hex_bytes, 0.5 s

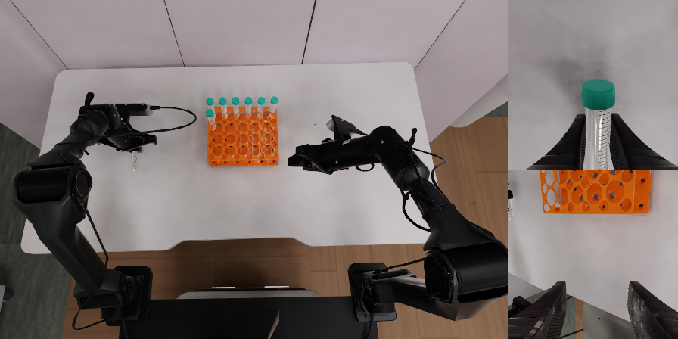R 117 739 253, -64 77 10, 77 64 0, 45. L -343 890 350, 1 100 4, 100 -1 0, 16. Camera 921, 1 95 30, 100 -1 0

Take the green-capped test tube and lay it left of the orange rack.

7F38048048067EA8038887FB806800800800800FC2
